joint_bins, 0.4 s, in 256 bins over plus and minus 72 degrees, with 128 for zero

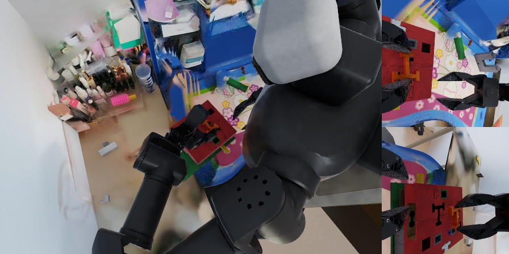R joints -50 -76 132 -121 -19 -21 -16, 122 -90 95, 30 81 -50, 94 -35 0, 47. L joints -56 60 -91 -132 30 29 -31, 216 -4 144, -19 -69 -69, -97 26 0, 48. Camera 111 304 1000, 17 -30 -94, -86 -51 0

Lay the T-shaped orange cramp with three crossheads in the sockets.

128 128 128 128 128 128 128 133 129 120 124 135 121 125 126 13
